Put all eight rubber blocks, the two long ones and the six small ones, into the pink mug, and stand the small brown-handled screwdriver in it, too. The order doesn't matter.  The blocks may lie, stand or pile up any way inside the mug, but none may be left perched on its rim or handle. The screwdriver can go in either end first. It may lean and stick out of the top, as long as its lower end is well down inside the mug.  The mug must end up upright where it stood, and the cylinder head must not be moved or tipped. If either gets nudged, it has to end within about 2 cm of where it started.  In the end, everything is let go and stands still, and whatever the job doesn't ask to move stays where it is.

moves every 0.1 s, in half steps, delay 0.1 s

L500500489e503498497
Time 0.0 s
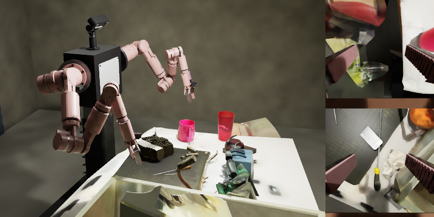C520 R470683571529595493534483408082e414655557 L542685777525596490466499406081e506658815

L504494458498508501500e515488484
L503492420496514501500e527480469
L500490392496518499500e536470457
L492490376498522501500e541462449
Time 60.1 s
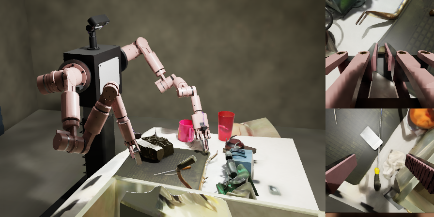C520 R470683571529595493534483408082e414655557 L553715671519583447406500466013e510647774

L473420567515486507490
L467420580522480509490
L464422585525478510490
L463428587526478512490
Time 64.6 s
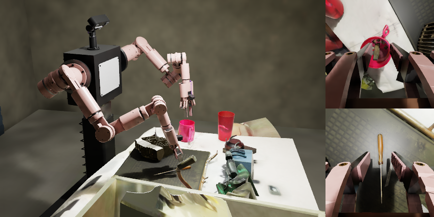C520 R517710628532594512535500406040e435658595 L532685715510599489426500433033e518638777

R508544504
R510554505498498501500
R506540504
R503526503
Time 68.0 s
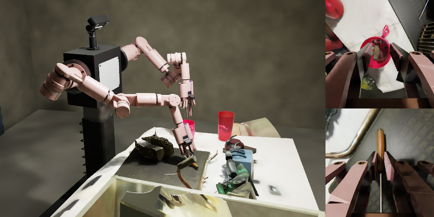C520 R533720640533591477411522460014e446635634 L532685715510599489426500433033e518638777

R500502500500500500515
R500502500501500502515
R500500500500500500513
hold
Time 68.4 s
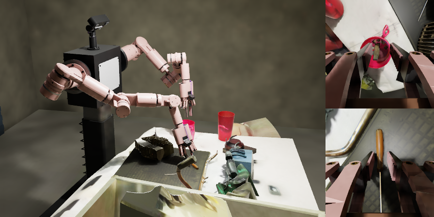C520 R533721640533592477411522460025e446635634 L532685715510599489426500433033e518638777

hold
hold
hold
hold
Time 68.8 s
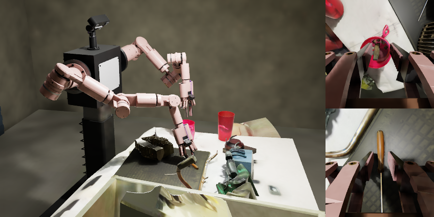C520 R533721640534591477411523460027e446636634 L532685715510599489426500433033e518638777

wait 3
R493482505
R488464508
R475440490501488502500
R461420469499476504500
R451426441496458506500 L500502483497502499500
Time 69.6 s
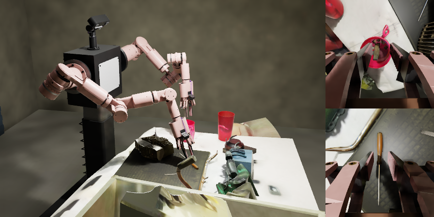C520 R529710640533592480414521453027e442643631 L532685715510599489426500433033e517638777

R444440416494440508500 L499506467494504496500
R443452399493434509500 L499516437485512488506
R445462394488430508500 L500528411478520480506
R444472390488430508500 L497538401469524477507
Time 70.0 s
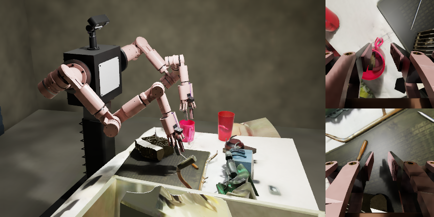C520 R516698623533594492445512418027e438654612 L533688704516597480422500438036e516641777

R446474385487432507500 L497544395461530474500
R451482388487444505500 L495550396457532475500
R453486393488452502500 L493554396454532478500
R466494423494470500500 L496556400453530483500
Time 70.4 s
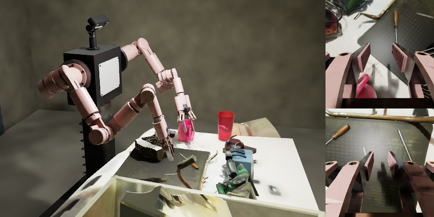C520 R505693600531595500491503400027e434656587 L532695679524580445409499459041e509653784

R481498447496488499500 L497558401454530485500
R491500476498494501500 L497556410462524490500
R498500494 L499556420472518493500
L500540441484510497500
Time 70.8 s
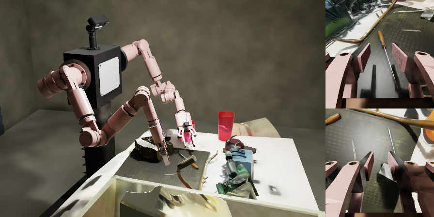C520 R501692591531595501501500400027e430656577 L531707658517555419402500479041e502663790

L502528463494504500500
L500510481
L501504497
L500500500
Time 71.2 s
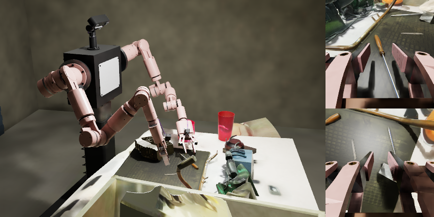C520 R501692591531595501501500400027e430656577 L531712651515551415402499482041e500663784

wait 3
L500502487504492501493
L500504477510484503493
L499510467515472505495
L502520465522464507500
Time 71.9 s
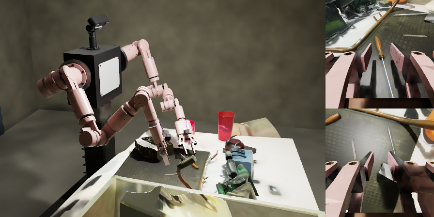C520 R501692591531595501501500400027e430656577 L533713647525557422405501470035e493663775

L503526467515474507500
L502526470508486504500
L506524481504494501500
L506522487
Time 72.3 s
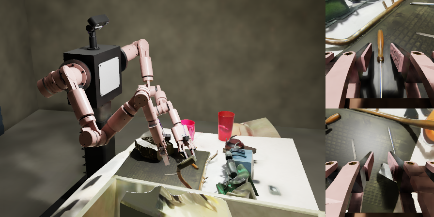C520 R501692591531595501501500400027e430656577 L533719641533564431410500457035e484661761

L505508490e517486494
Le518492502
L500500500500502500465
L500502500500500500465
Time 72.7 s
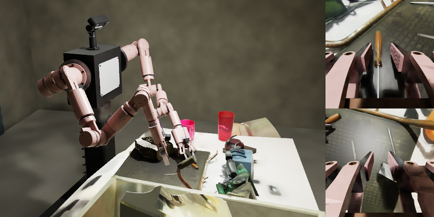C520 R501692591531595501501500400027e430656577 L533721640532565431410499457022e485659759

L502500499500498500478
L500500500500500500488
L500500500500500500488
L500500500500500500488
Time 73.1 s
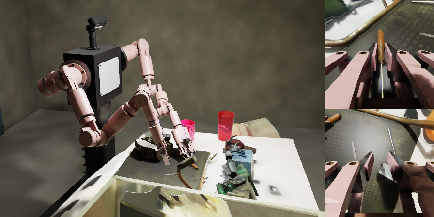C520 R501692591531595501501500400027e430656577 L533721640533564431410500457013e486659760

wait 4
L500486513
L501470525
L499452556506504506490
L501440585514508510490
L502436601522512513490
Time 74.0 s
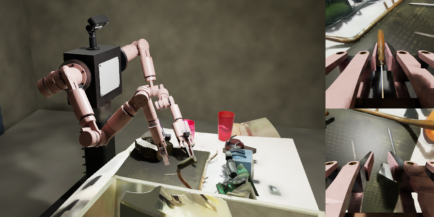C520 R501692591531595501501500400027e430656577 L533713649529568433409498459013e491660767

L504432607528516518490
L504432607532518518490e595420528
L507434610538520516490e588404515
L510432611540522516490
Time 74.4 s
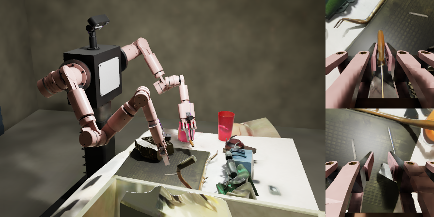C520 R501692591531595501501500400027e430656577 L532700673510586449405494470013e509649775

L506432611540522517490
L506436611541524513490
L506438611541524513490
L505446615538522512490
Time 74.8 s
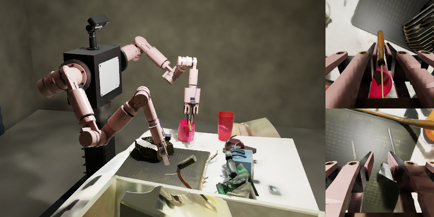C520 R501692591531595501501500400027e430656577 L533688699492598480402489486013e520628774

L503450616537522508490
L499466611532518506490
L497482605525514504490
L493520564518512502490e499526509
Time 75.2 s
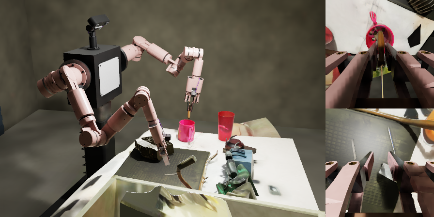C520 R501692591531595501501500400027e430656577 L533678724485599507401485498013e523617773

L492554526511506502490e487542492
L488558496505502502490
L491554480
L491554476
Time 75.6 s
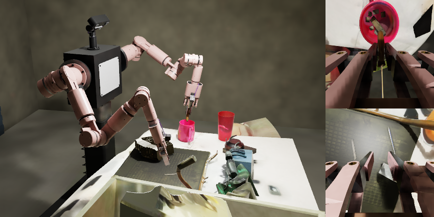C520 R501692591531595501501500400027e430656577 L532688729484598515401484500013e522623773

L492552477
L494550477
L493550475
L493544479
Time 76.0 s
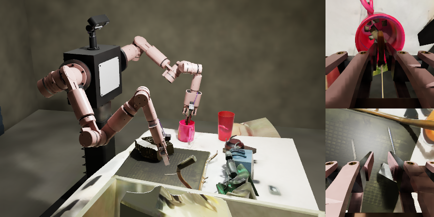C520 R501692591531595501501500400027e430656577 L531699723484598515401484501013e519626769

L493538481
L495520491
L497504499
hold
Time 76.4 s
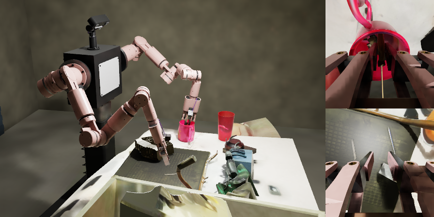C520 R501692591531595501501500400027e430656577 L529706720484598515401484501013e516628765

hold
L500500500500502500514
L500498500500500500510
L500498500500500500507
hold
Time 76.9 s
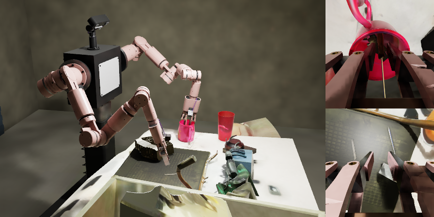C520 R501692591531595501501500400027e430656577 L529706720484598516401484501022e516628765

hold
hold
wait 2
L503486497
L504470494
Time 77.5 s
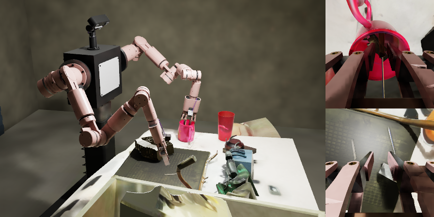C520 R501692591531595501501500400027e430656577 L530705720484597516401484501022e516627765

L509442490
L514418486
L517408483
L517410481
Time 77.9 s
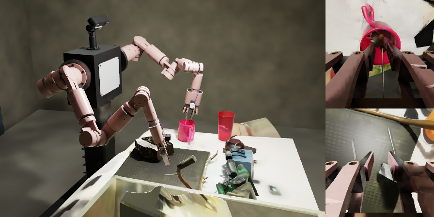C520 R501692591531595501501500400027e430656577 L532692719484597516401484501022e517619762

L512432485
L507454491
L502480495e491490486
Le494506494
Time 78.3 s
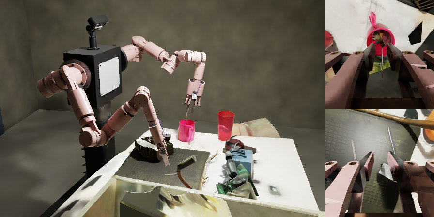C520 R501692591531595501501500400027e430656577 L534679717485598516401484501022e516608758

hold
hold
hold
hold
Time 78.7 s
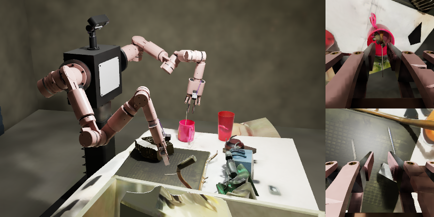C520 R501692591531595501501500400027e430656577 L534679716485598516401485501022e515608757

hold
hold
hold
hold
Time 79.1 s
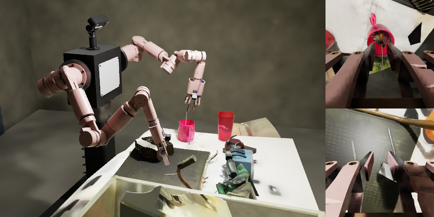C520 R501692591531595501501500400027e430656577 L534679716485598516401484501022e515608757

hold
hold
hold
hold
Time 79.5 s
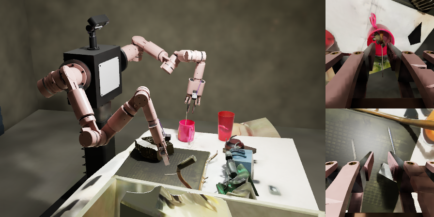C520 R501692591531595501501500400027e430656577 L534679716485598516401484501022e515608757

hold
hold
hold
hold
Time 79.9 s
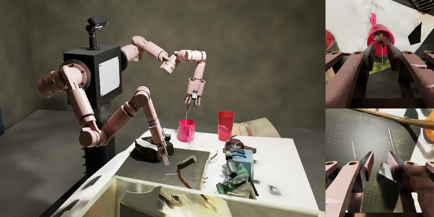C520 R501692591531595501501500400027e430656577 L534679716485598516401484501022e515608757

done
